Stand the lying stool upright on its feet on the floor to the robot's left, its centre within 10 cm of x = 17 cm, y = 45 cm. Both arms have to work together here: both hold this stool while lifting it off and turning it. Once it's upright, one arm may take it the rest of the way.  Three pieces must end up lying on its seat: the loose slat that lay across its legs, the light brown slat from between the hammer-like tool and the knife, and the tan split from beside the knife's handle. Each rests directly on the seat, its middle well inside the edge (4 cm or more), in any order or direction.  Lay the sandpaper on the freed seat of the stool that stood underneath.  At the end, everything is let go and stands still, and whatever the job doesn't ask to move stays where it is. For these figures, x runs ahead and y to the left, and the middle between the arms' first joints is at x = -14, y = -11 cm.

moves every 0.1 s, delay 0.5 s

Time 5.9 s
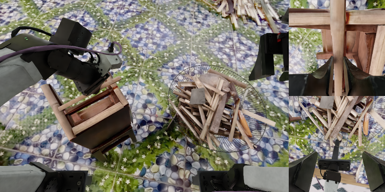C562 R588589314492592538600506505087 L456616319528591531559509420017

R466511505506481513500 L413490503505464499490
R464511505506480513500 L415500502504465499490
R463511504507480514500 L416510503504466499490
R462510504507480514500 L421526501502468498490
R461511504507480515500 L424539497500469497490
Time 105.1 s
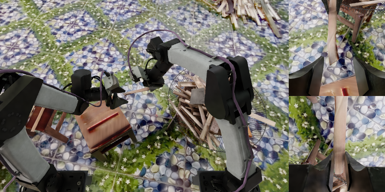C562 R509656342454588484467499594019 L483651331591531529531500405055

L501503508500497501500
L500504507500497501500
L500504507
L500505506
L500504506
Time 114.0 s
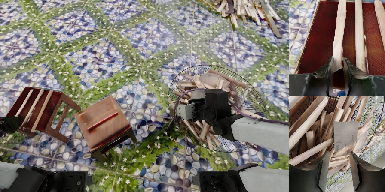C562 R568656325488576564490435576039 L341682315504526596600501496017

L502501500
L502501500
L502501500
L502501500
L502501500
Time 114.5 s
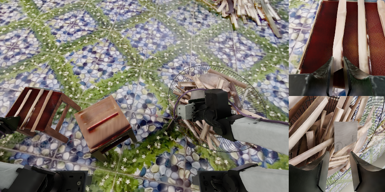C562 R568656324488577563490436576039 L340682315503526597600501496016

L502501500
L502501500
L502501499
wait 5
R496508507 L501501500500501500522
R491516515500501500500 L501501500500500500522
R490519521 L501501500500500499519
R489511529505503501500
R491504526506503502500 L501495498
R495505519504503502500 L501489496
R496498516505503502500 L501479493
R496492516506502502500 L501469491
R497490513505502501481 L500457490
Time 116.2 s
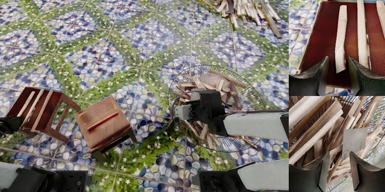C562 R566664328489579560489439578039 L340682315503525597600501496037

R498489511505502501481 L496448491501501503500
R498488510505502501469 L496442491502502504533
R498487509504502501480 L499442490501502503533
R498485508504502501489 L504458492501502502520
R498484508504502501489 L506473496
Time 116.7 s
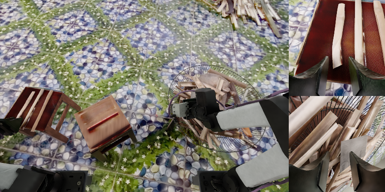C562 R565667330489579560490439579032 L342679312503527596600496498037

R498477506503502501490 L507486499
R497471505503502501490 L506489499
R495463503503502501490 L504487500
R494463501 L503486501
R496469498 L501486501502501502500
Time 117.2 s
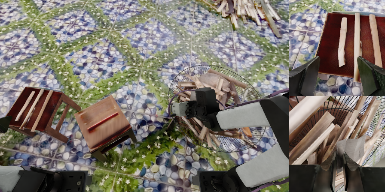C562 R565667331489579561490438578011 L338664309502526596600501498070

R498475496 L498487502502501503500
R499479496 L498492501
R499480496 L499497500
R498479499
R499479500
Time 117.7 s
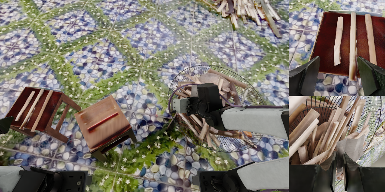C562 R563657332488576564491435576011 L341663308504527596600499497070

R499479500
R498479501
R498479501
R498482502
R499484502
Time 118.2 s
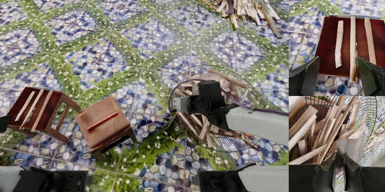C562 R563653330489578562491437577011 L341661309504525597600500496070

R499486502503501500490
R499486503503501500490
R499485503503501500490
R499485503503501500490
R499487503503501500490
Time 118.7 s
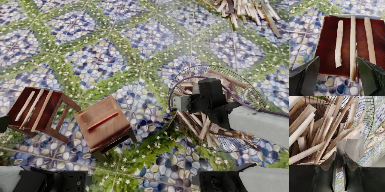C562 R563650329489578561491438578011 L341661309504525597600500496070

R500492503
R500499500
hold
hold
hold
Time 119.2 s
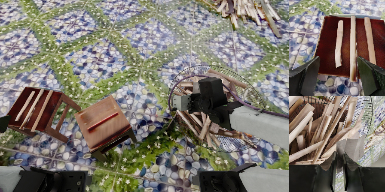C562 R562647330489577563491436576011 L341661309504525597600500496070

hold
R486499499499496499490
R473499498499492498490
R453499495497487497490
R443503492495485496490
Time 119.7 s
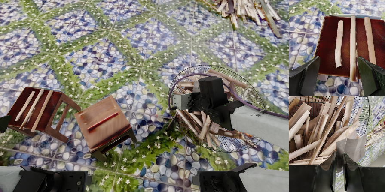C562 R562647330490577563491436576011 L341661309504525597600500496070

R435508488493484495490
R432512485492484494490
R430514483492485493490
R429515483492487492490
R429518482493489492490
R431520481494490492490
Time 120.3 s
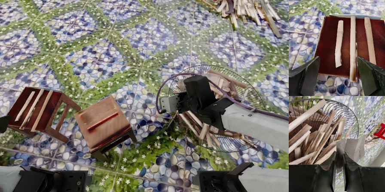C562 R542643329479577560476436573011 L341661309504525597600500496070

R433523480495492493490
R434524481496492493490
R433526481497493494490
R434528482498494495490
R435531481499494497490
